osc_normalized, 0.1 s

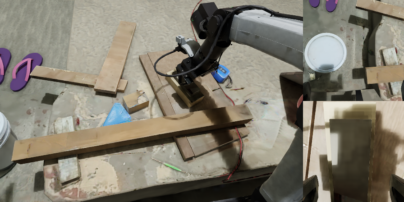R 406 -224 96, 16 9 -98, 42 -91 -1, 76. L 270 351 316, 46 -1 -89, 0 -100 2, 98. Camera 54 -4 559, 50 -14 -85, -14 -99 8

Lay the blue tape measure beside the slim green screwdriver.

[0.065, -0.121, 0.041, 0.009, -0.026, 0.012, -0.55, 0.000, 0.000, 0.000, 0.000, 0.000, 0.000, -1.00]
